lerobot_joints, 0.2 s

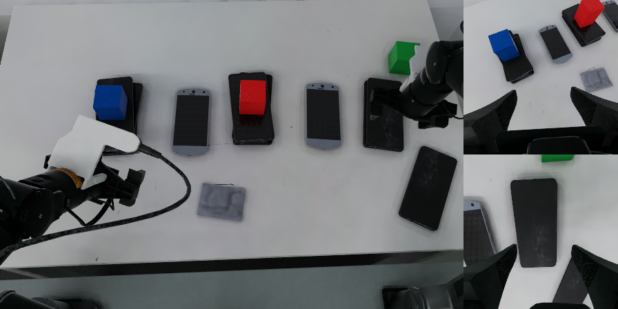R joints -4 105 -65 -4 49 10, 351 -325 49, 13 -3 -99, -23 -97 0, 92. L joints -22 57 -29 -7 29 6, 230 196 118, 52 -21 -83, -38 -93 0, 93. Camera -13 11 728, 40 -2 -92, -2 -100 1
{"right_j1.pos": -3.6, "right_j2.pos": 104.7, "right_j3.pos": -65.2, "right_j4.pos": -3.7, "right_j5.pos": 49.2, "right_j6.pos": 10.4, "right_grip.pos": 98, "left_j1.pos": -22.3, "left_j2.pos": 57.5, "left_j3.pos": -28.9, "left_j4.pos": -6.8, "left_j5.pos": 29.5, "left_j6.pos": 5.8, "left_grip.pos": 99}

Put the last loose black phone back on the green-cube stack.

{"right_j1.pos": -6.7, "right_j2.pos": 97.1, "right_j3.pos": -55.7, "right_j4.pos": -5.0, "right_j5.pos": 46.0, "right_j6.pos": 12.8, "right_grip.pos": 100, "left_j1.pos": -22.3, "left_j2.pos": 57.5, "left_j3.pos": -28.9, "left_j4.pos": -6.8, "left_j5.pos": 29.5, "left_j6.pos": 5.8, "left_grip.pos": 100}
